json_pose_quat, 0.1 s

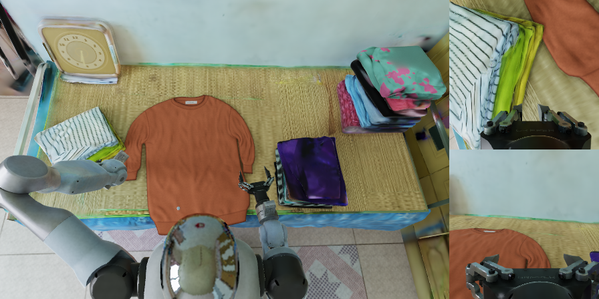R 417 -206 166, 95 16 -27, 17 -99 2, 103. L 460 450 58, 35 44 -83, -48 -67 -56, 26. Camera 0 -9 1318, 40 -7 -91, -3 -100 6
{"right": {"position": [0.417, -0.206, 0.166], "rotation": [0.044, -0.794, -0.071, -0.603], "gripper": 0.103}, "left": {"position": [0.460, 0.450, 0.058], "rotation": [0.276, -0.908, 0.298, -0.104], "gripper": 0.026}}

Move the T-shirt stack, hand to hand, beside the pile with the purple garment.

{"left": {"position": [0.465, 0.457, 0.056], "rotation": [0.283, -0.906, 0.300, -0.099]}}
